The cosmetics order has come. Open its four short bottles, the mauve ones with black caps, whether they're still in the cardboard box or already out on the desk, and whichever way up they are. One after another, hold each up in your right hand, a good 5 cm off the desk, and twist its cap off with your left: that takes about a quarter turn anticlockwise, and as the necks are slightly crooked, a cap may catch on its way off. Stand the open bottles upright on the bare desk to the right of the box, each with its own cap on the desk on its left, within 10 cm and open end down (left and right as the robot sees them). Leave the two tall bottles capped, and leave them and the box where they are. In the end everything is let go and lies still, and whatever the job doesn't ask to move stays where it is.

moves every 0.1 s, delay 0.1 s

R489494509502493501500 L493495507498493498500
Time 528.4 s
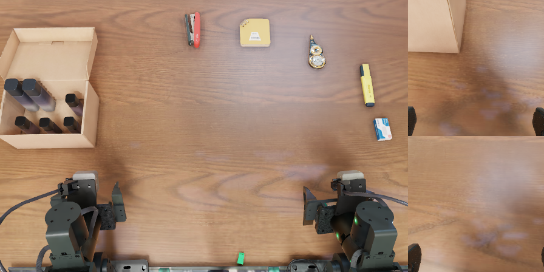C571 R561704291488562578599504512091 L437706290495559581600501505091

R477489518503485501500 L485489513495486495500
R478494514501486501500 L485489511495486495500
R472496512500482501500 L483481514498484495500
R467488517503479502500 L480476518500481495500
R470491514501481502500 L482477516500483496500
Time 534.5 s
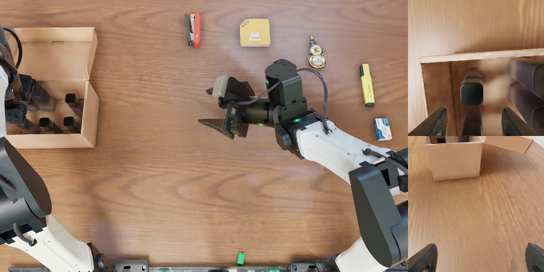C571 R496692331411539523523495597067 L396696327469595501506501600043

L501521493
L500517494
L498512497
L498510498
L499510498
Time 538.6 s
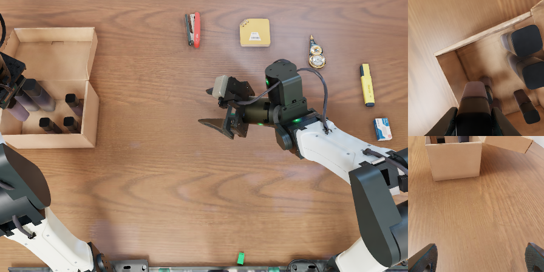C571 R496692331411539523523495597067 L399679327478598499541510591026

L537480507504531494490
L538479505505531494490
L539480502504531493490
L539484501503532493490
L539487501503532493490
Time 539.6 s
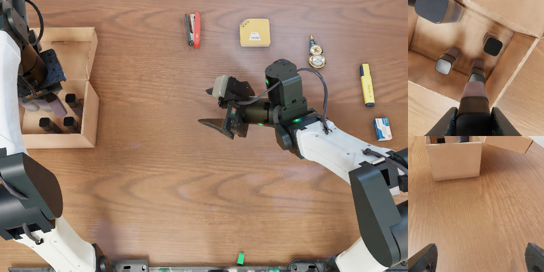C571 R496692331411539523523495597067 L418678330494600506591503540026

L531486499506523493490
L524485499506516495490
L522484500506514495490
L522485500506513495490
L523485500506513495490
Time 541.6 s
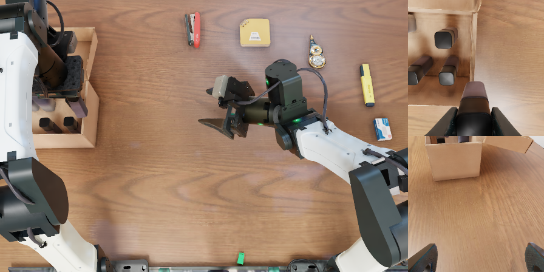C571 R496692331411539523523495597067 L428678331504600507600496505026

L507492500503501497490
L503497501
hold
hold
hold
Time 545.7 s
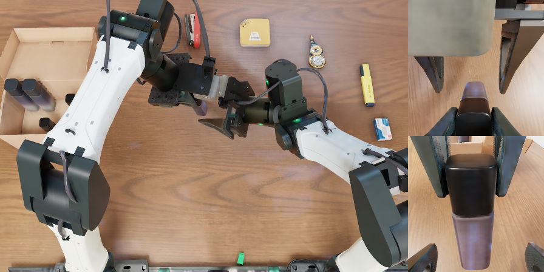C571 R496692331411539523523495597067 L493681334551586494476508403026

L508506501496498499490
L504506502496498499490
L504506502497498499490
L504506502497498499490
L504506502496498499490
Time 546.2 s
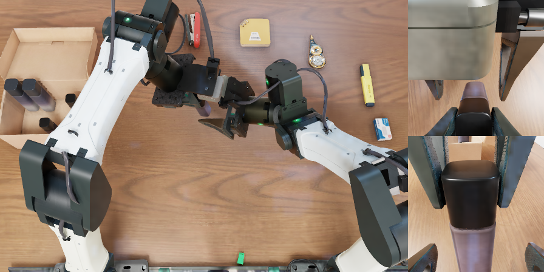C571 R496692331411539523523495597067 L494681333551586494477508403026

L504506501496498499490
L504506501496498499490
L504506501496498499490
L504507501496498499490
L504506501496499499490
L503506501497499499490
L503506502497499499490
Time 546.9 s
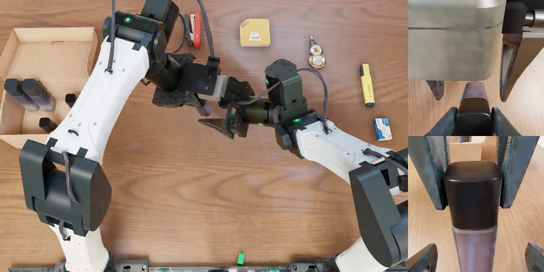C571 R496692331411539523523495597067 L494681333551586494478507403026

L503505501
L503505501
L503505501
R499497500 L503506501
R498493500 L503505501
R498491500 L503505501
R497488501 L503504501
R497488500 L502504501
R497489500 L502504501
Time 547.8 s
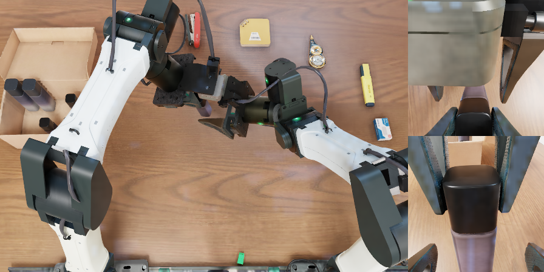C571 R496692331411540522523496597067 L494682333551586494478506403026

R498490500 L502504501
R498490500 L502504501
R498490500 L502504501
R498490499 L502504501
R498490500 L502502501
R498490500
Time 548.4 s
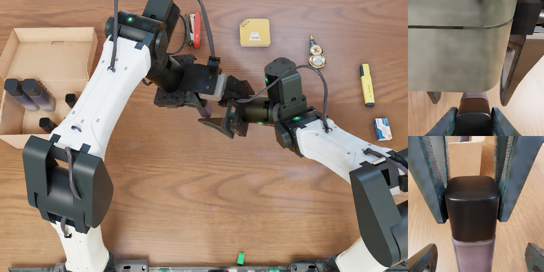C571 R496692331411540522523497597067 L495683333551585493478505402026

R498490500
R498490499
R498491499
R499492500
R499493500
R499493500
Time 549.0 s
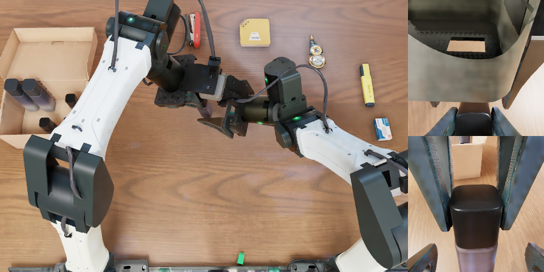C571 R496691331411540522522496597067 L495683334552585492478504402026

R499493500
R499493500
R499493500
R500495501
R500497501
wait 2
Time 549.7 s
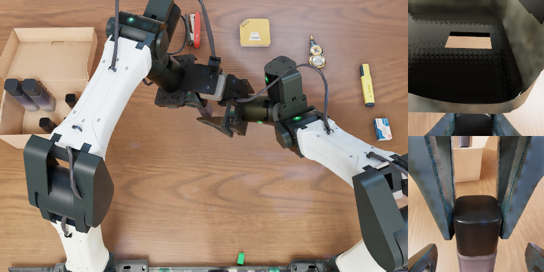C571 R495689331411539523522495597067 L495683334552585493478504402026

R501502500
R502503500
R503505500
R504506500
R504506500
R503506500
R503506500
R504506500
R504506500
R503506500
R503506500
R504506500
R503506500
R503506500
R503506500
R504506500
R503506500
R503506499
R503506499
R504506499499500500460
R504506499499500500460
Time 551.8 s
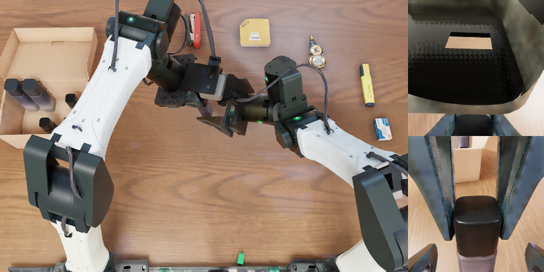C571 R495689331411539523522495597056 L495683334552585493478505402026

R503507499499500500460
R503507499499500500472
R503507499499500499476 L499501498
R504507499499500499476 L499501498
R504507499499500500476 L499501498
R502503500501508500490 L499499499497492500490
R500500501503516500490 L499497500496485500490
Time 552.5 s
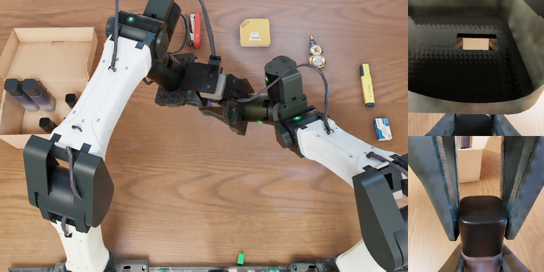C571 R495689331411538523523494597024 L495683334552585494479506402026

R501501501503522499490 L498496499493478501490
R501500500503524499490 L496494497492474501490
R502500500504525500490 L496492497493472501490
R503501500505525500490 L496492497492471501490
R504504499504526499490 L496492497492472501490
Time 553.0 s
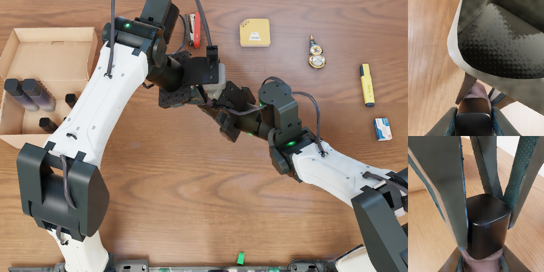C571 R495688333423535553552486585024 L494682335552585502508498400026

R505505499504526499490 L497492497493472501490
R506506499504526499490 L497491497493472500490
R506506499505526499490 L497490497494471500490
R507507499505527498490 L497489497494471500490
R508509499505527498490 L497490497494471500490
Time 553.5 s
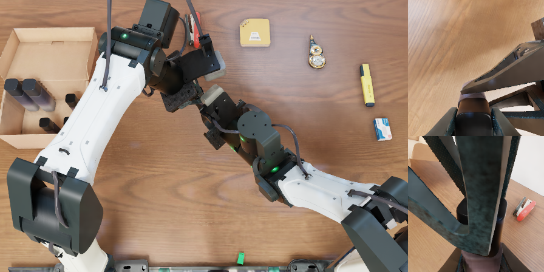C571 R494686334444529578577481561024 L493680334549586512540489409026

R508514499502519497490 L496490498496479500490
R508519499500511497490 L496490498497487501490
R507521499499505497490 L495486498499493501490
R507523498498502497490 L494480499501496501490
R509525498498502496490 L494477499502498500490
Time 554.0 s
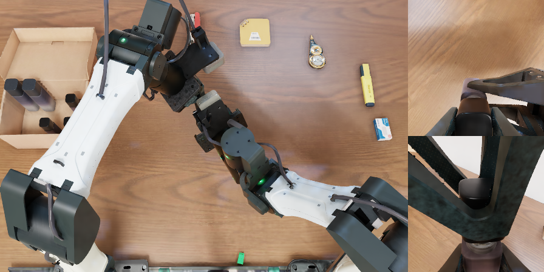C571 R494687334455525586584480550024 L492677333547587515555485418026

R509528499498502496490 L494477500
R504530507497502497490 L485482513503500501490
R500531515497502499490 L475487526504501503490
R497527519497502500490 L472495533504502504490
R492517526498501503490 L468504535503504505490
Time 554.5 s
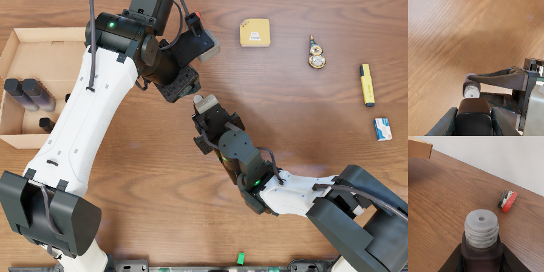C571 R494694335456526586584479550024 L489670336546588515556485418026

R490511530499501505490 L468506535504506506490
R488511532499501506490 L466505537505507506490
R492512523499501504490 L473503528505506505490
R492513523499500504490 L473507527505506505490
R491514527499500505490 L471510529504506506490
